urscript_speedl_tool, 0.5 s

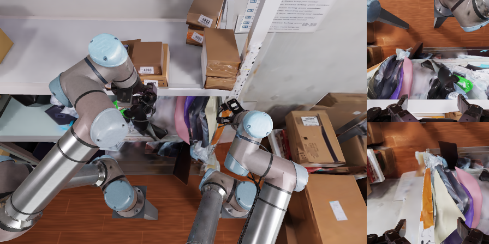R 233 717 421, 4 84 54, -100 2 5, 88. L -156 591 447, 4 95 29, -100 3 3, 87. Camera 1186, 2 87 50, 100 -2 0

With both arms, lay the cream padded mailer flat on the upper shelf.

speedl(in_tool([-0.014, 0.044, 0.052, 0.02, -0.19, -0.02]), a=5) # right
rq_move(0) # right
speedl(in_tool([0.064, -0.059, 0.040, -0.02, 0.20, 0.03]), a=5) # left
rq_move(0) # left
